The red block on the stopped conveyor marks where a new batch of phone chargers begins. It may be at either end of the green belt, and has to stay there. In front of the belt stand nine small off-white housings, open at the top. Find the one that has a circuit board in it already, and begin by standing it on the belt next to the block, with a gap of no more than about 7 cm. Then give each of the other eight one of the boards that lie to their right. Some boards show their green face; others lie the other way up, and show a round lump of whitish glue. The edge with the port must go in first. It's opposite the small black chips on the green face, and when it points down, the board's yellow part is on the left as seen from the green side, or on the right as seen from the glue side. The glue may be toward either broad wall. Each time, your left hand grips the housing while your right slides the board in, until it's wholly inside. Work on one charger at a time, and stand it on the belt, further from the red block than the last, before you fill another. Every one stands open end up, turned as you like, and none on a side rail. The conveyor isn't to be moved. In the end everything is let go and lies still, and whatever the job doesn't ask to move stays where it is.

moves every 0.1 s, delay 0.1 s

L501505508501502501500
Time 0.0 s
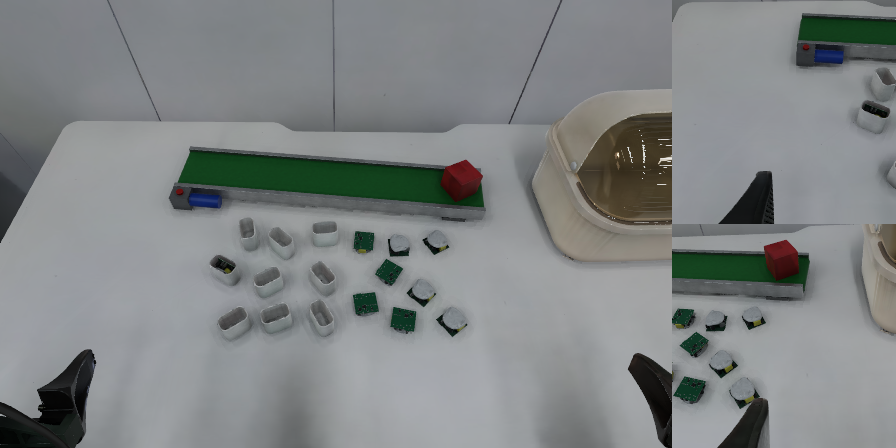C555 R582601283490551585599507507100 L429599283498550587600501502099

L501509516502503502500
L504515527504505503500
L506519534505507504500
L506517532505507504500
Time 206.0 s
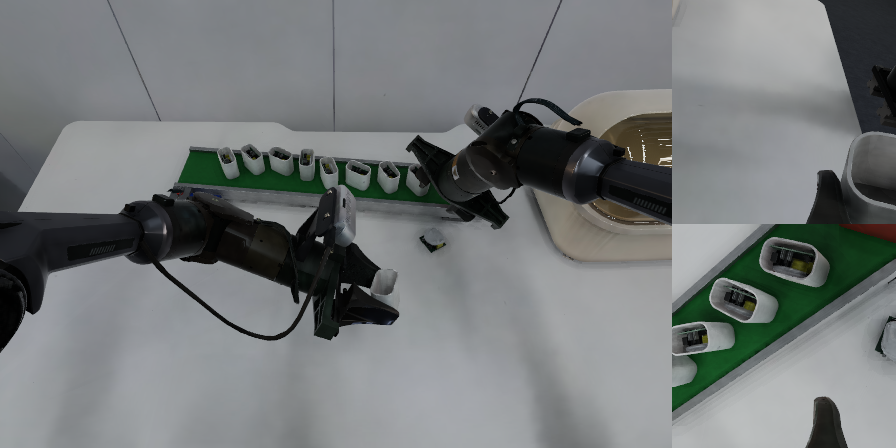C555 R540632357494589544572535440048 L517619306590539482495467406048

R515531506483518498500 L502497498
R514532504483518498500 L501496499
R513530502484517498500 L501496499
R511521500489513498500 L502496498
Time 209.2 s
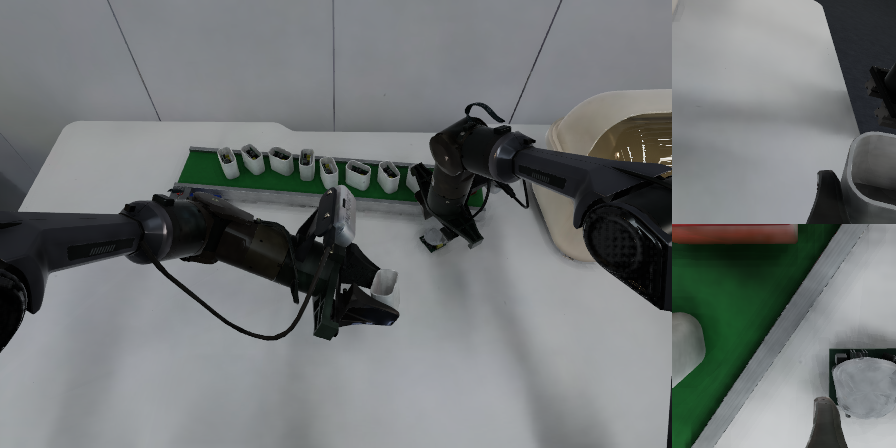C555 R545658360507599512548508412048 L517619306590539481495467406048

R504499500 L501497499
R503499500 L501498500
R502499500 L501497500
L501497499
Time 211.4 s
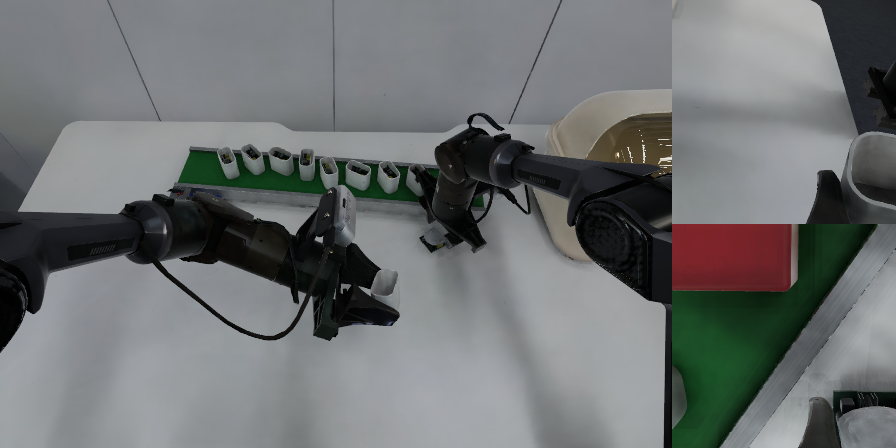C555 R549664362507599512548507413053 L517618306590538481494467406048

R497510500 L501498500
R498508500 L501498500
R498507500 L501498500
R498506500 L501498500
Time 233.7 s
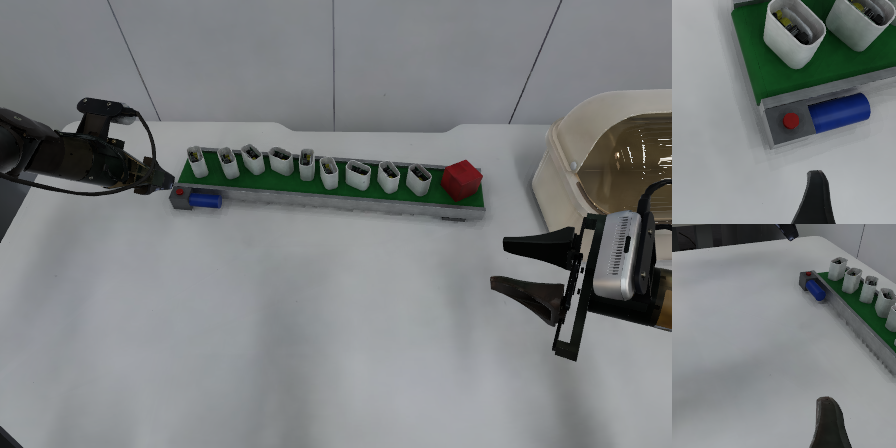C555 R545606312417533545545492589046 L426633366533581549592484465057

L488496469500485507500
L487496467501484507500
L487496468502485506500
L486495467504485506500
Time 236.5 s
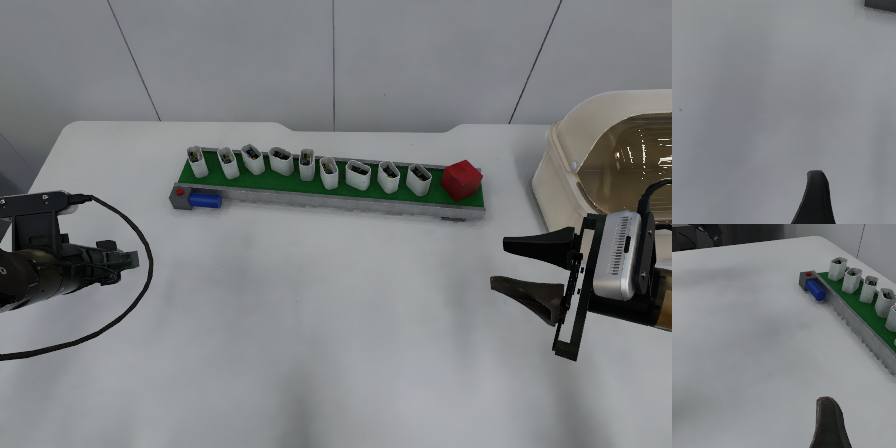C555 R545606312417533545545492589046 L416631328492580560599499514056

L498496503503500501500
L498496503503500501500
L498497503503500502500
L498497502503500502500
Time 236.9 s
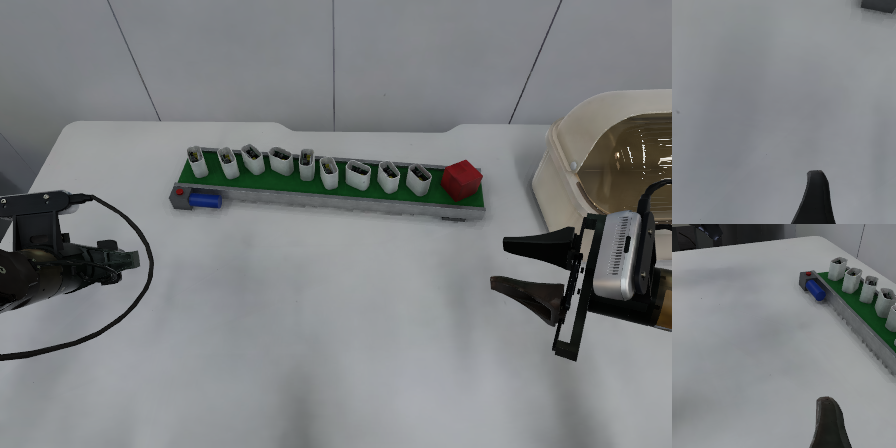C555 R545606312417533545545492589046 L417631328493579560599499513056

L498497502503500502500
L497497502503499502500
L498497503503499502500
L497497503503499502500
L497497503503500502500
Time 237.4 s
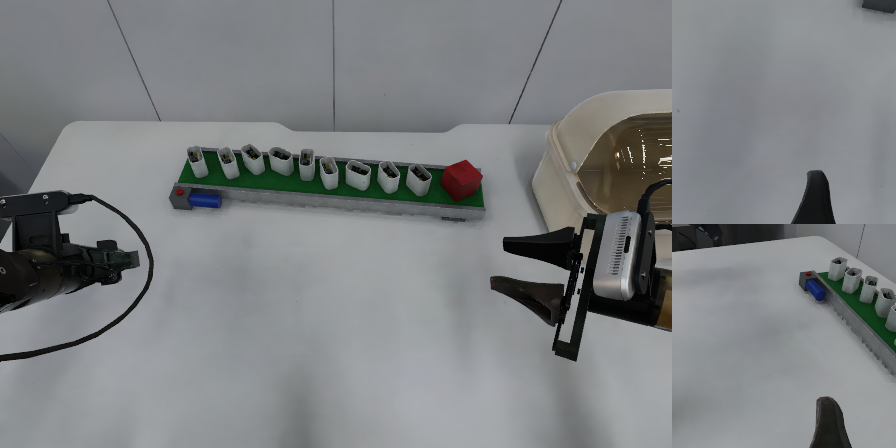C555 R545606312417533545545492589046 L417631328493579560599499514056

L498497503503500502500
L498497503503500502500
L498497502503500501500
L497497502503500502500
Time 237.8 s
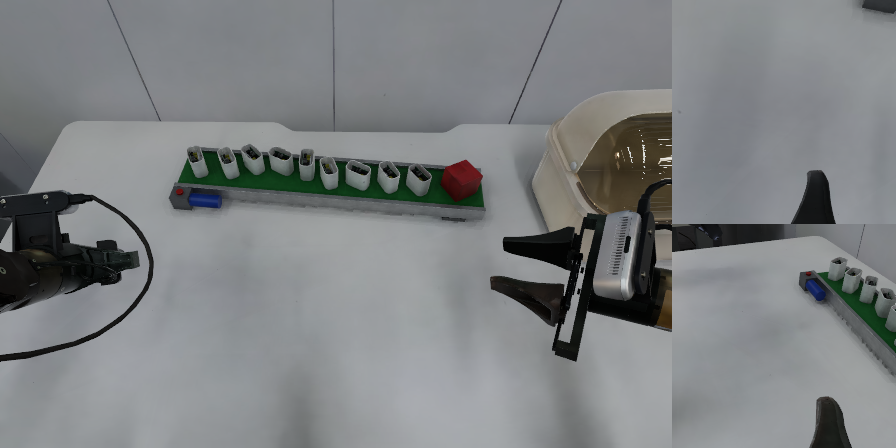C555 R545606312417533545545492589046 L417631328493579561599499514056

L498497502503500502500
L498497502
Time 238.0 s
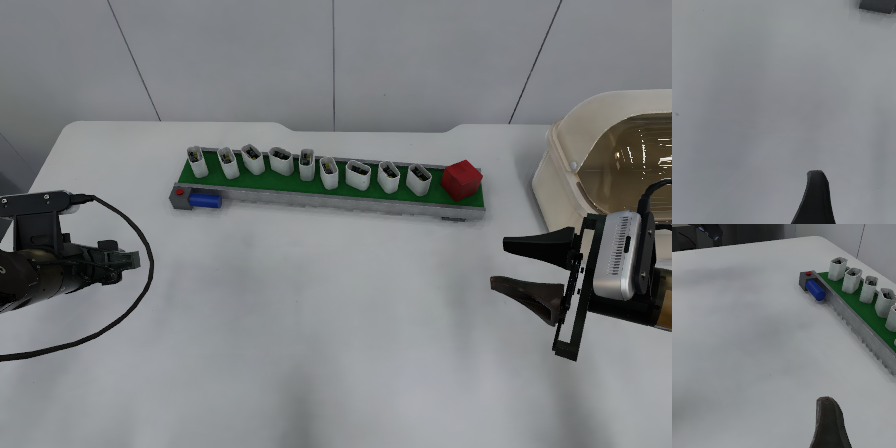C555 R545606312417533545545492589046 L417631328493579561599499513056

done
